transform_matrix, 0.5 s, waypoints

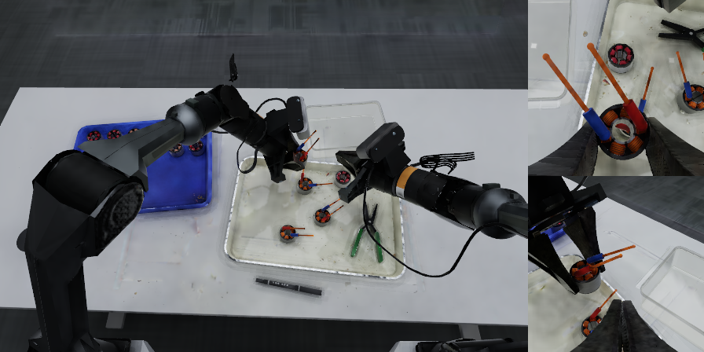R 350 -140 152, 65 61 -45, 69 -73 0, 0. L 377 -53 110, 3 -62 -79, -100 -5 0, 34. Camera -7 -8 718, 49 3 -87, 1 -100 -3
right matrix: 0.327 0.686 0.650 0.350 0.308 -0.728 0.613 -0.140 0.893 0.000 -0.450 0.152; gripper: 0.000
left matrix: 0.039 -0.999 0.029 0.377 -0.786 -0.049 -0.617 -0.053 0.618 0.001 -0.787 0.110; gripper: 0.034

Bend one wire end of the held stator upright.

right matrix: 0.325 0.698 0.638 0.354 0.313 -0.716 0.624 -0.137 0.892 -0.003 -0.451 0.151
left matrix: 0.001 -1.000 -0.017 0.372 -0.790 0.009 -0.613 -0.054 0.613 0.014 -0.790 0.111; gripper: 0.000
